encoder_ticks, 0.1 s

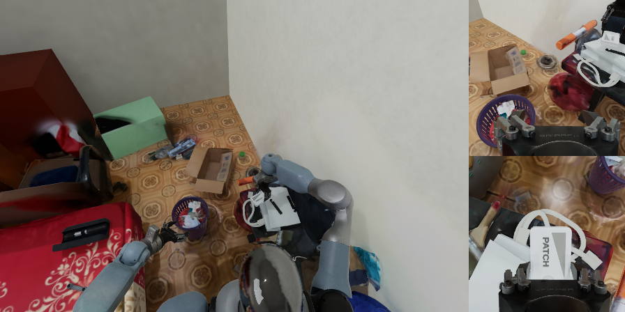R joints -133 -71 85 64 34 0 -69, 581 -104 579, -5 8 -100, 84 54 0, 63. L joints 14 27 34 -128 -83 14 17, 388 315 675, 62 -42 -66, -56 -83 -1, 88. Camera -67 77 1722, 65 -3 -76, -5 -100 -1
540,1245,3012,2774,2432,2043,1268,63,2208,2350,2431,589,1107,2208,2237,88

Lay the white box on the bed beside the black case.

555,1237,3034,2863,2492,1895,1307,45,2232,2200,2332,645,1199,2294,2313,89
